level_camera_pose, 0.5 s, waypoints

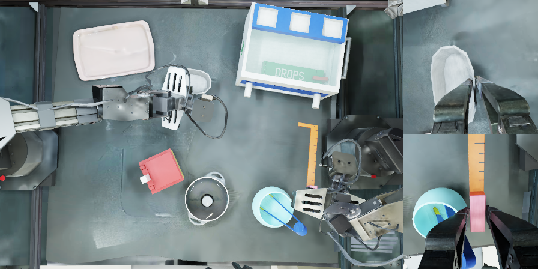R 286 732 -110, 1 100 9, 99 0 -16, 18. L -10 803 156, 45 85 28, -15 38 -91, 2. Camera 861, 3 100 6, 100 -3 0
R572683223501600509599500484018 L498701289545585528485538409002

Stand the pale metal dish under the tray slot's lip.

R572683223501600509599500484000 L525704269546584528485539409000
